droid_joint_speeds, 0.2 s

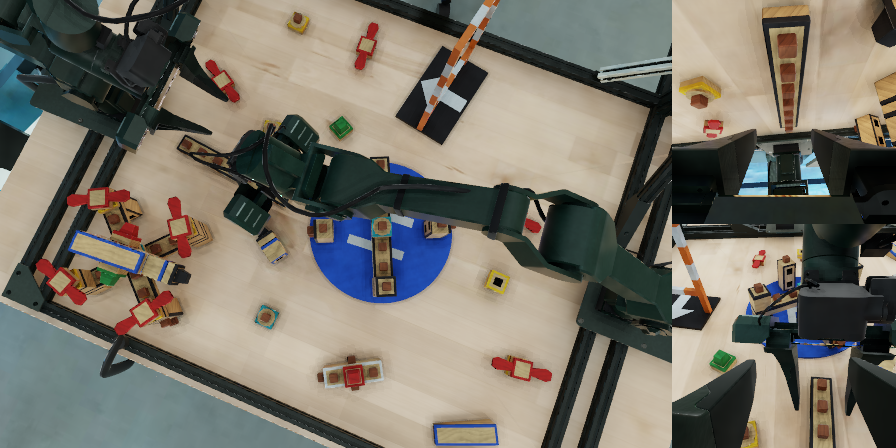R joints 2 26 25 -27 0 0, 2 -223 200, 1 88 -47, 100 -1 0, 48. L joints 6 142 115 -18 7 12, 31 -177 75, -6 -70 -71, 99 -15 6, 49. Camera 158 31 766, -14 -7 -99, -38 93 -1

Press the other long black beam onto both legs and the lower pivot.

[0.00, 0.00, 0.00, 0.00, 0.00, 0.00, 0.38, 0.04, 0.40, 0.42, 0.00, 0.04, -0.16, 0.38]
